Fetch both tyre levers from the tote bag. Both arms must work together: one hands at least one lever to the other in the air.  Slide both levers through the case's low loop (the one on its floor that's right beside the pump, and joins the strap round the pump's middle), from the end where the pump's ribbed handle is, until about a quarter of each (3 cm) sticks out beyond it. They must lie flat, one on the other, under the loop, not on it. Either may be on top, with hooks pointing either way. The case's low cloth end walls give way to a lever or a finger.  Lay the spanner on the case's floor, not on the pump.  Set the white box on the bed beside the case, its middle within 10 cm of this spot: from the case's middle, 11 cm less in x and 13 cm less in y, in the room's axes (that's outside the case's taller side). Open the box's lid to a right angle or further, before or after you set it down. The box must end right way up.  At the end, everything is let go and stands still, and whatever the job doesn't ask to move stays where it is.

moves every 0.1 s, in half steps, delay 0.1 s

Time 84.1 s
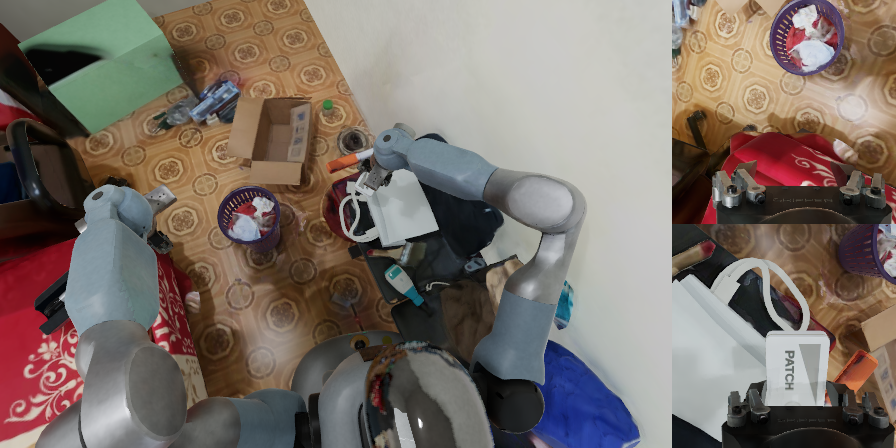C570 R525753384489596525415478548063e595640312 L391709325475594525564535432078e443600232

R459466485500502508490 L548494513511508491500
R459466483498504508490 L548496515511508491500
R452460481497506510490 L560494521516510488500
R437446480500504513490 L571492522519512485500
R458464487501502509490 L548494513512508489500
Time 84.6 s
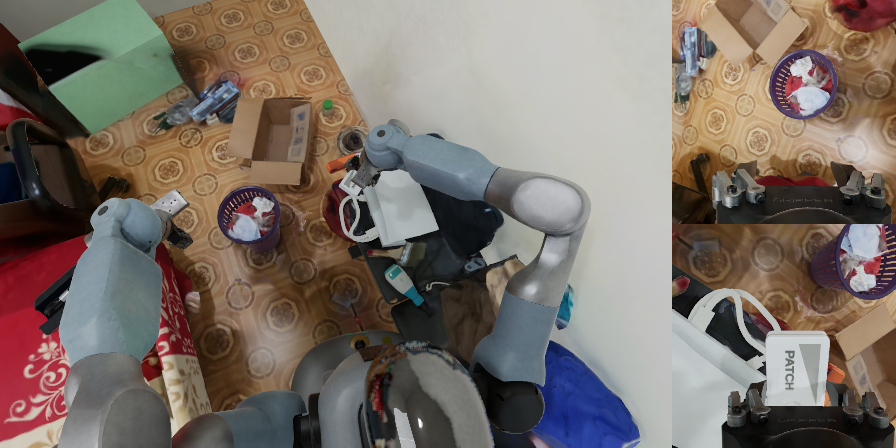C570 R512742379481595524420470552063e594637311 L406707330488591540562538431078e440600222

R459466485500504508490 L548494513512508489500
R452460481497506510490 L560492521516510488500
R440448479498504512490 L573492523519512485500
R458462487501502509490e503498499 L550496514512508489500
R460464487500504508490 L548496513511508491500
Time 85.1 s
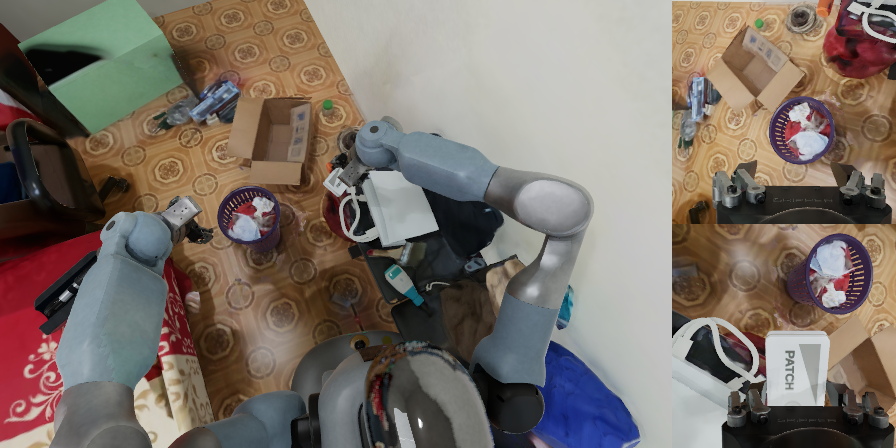C570 R503733376475594524424465555063e593635310 L418705334499586550560540431078e436602216

R452460481496506511490 L560492521516510488500
R441450479498506514490 L573492521517512485500
R460462487501504509490 L549496511512508489500
R460462487501504509490 L548494513511508491500
R452458481499504510490 L560490521516510488500
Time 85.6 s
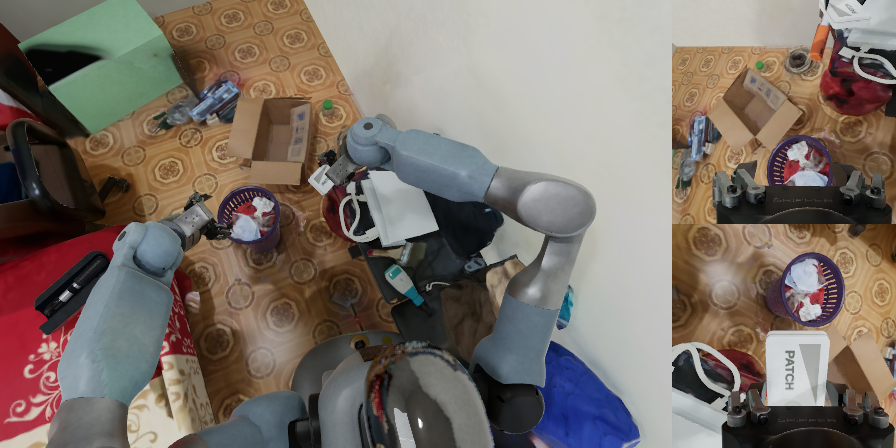C570 R492724371468591524432460561063e592633309 L433702340513578562559544432078e430605212

R440448479498504512490 L573490523519512485500
R458462487500502508490 L549496511512508489500
R462462488500504508490 L549496511511508491500
R458460487499506510490 L553492517514510490500
R454458486501504511490 L555496513512510489500
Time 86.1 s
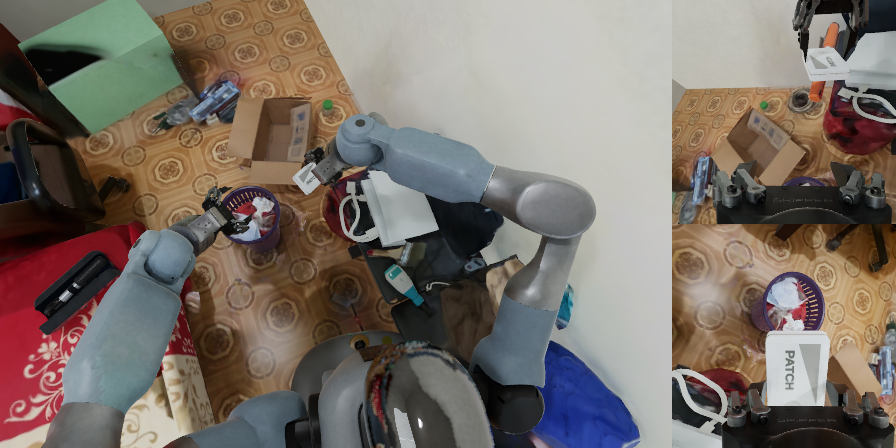C570 R482715367462589524437456564063e590632308 L445700344524568569558547433078e426609211

R464466489500502508490 L543500511509508490500
R472474489500502506490 L535500509509506492500
R475476492e498508506 L527502506506504494500
R479480493501502504490e498510506 L524502503504504495500
R482486492 L520502504503504497500
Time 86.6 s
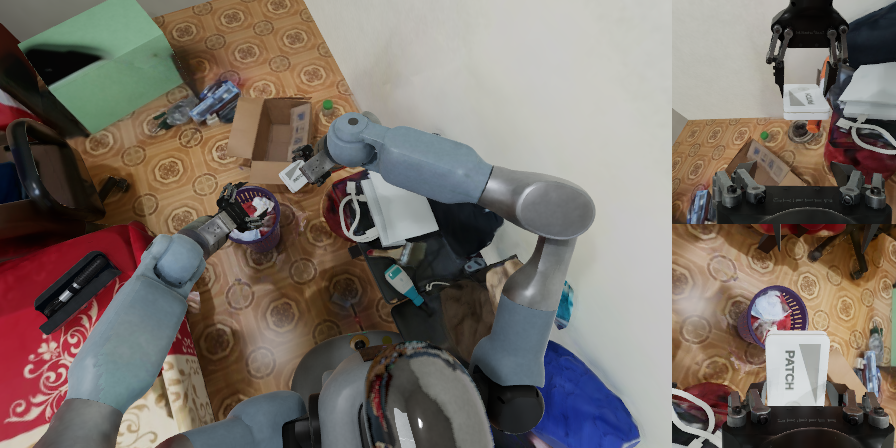C570 R475709366458587525441453565063e588632308 L453699346532561572557548434078e421611211

R485488493499500504490 L518502503503502497500
R485488493 L516502503503502497500
R485486495499502504490 L516502503503502497500
R485486495 L515502505503502497500
R489490496 L512502502
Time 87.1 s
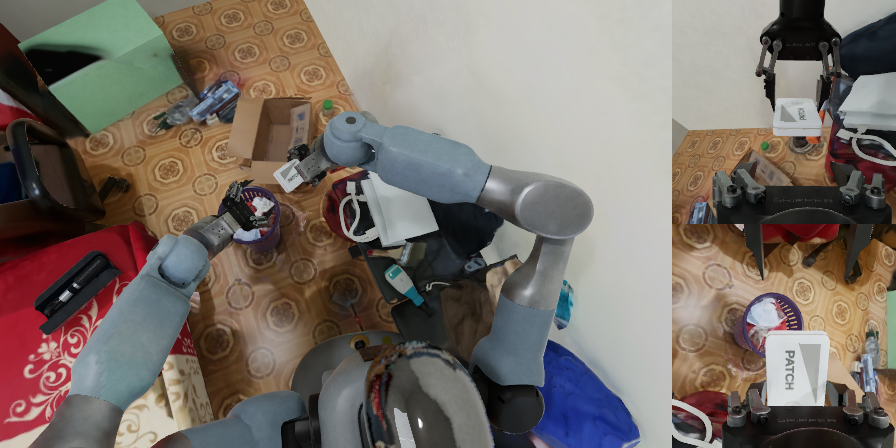C570 R473706365456586525443452567063e588632309 L457698347535558574557549434078e420612212

R492494498e503508505 L506504500
R496496499e505508506 L503502499
L503504499
hold
hold
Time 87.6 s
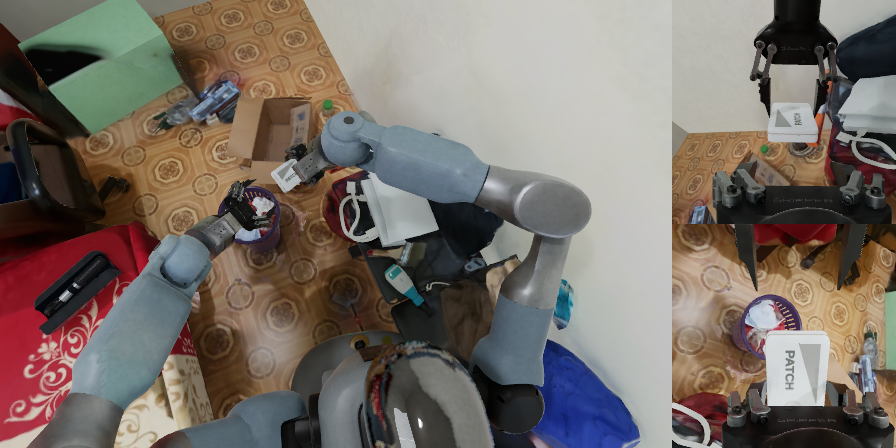C570 R472706364456586525443452566063e588633309 L457699347535558574557549434078e420613214

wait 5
L506502508
L513506519
L521510532
L525514539
L524516537
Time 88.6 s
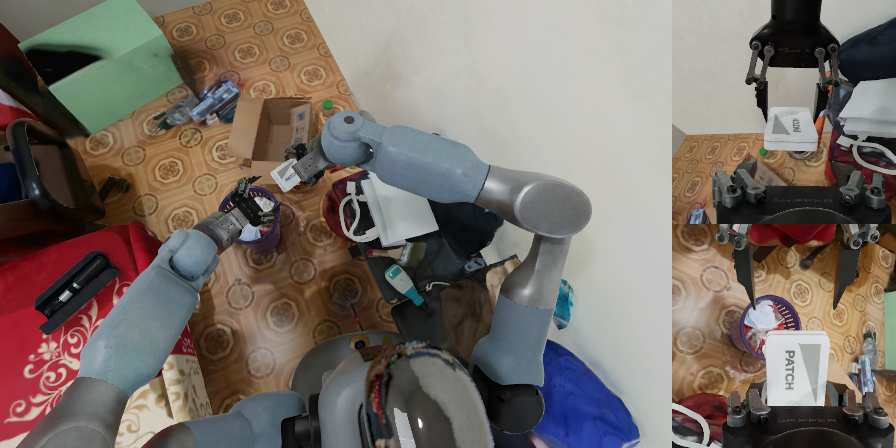C570 R472706364456586525443452566063e588633309 L462701353535558574558549434078e420612219

L521518534
L515512526
Re506510506 L511508518
Re506510506 L503502509502500501472
L501500504502500501472
